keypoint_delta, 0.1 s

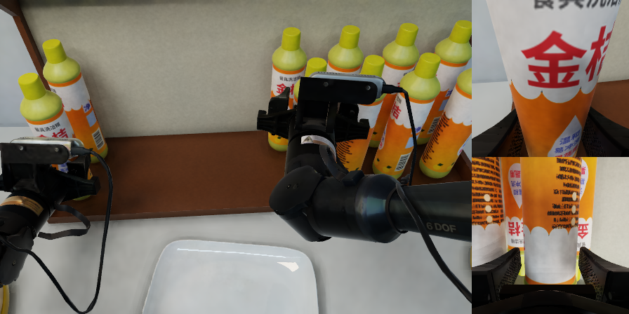R 105 359 459, 16 14 98, -99 0 16, 65. L -273 453 431, 5 27 96, 100 1 -6, 46. Camera 550, -1 72 69, 100 1 0

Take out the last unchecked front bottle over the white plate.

R499510498504505500495507500 L500501500454502502543504496
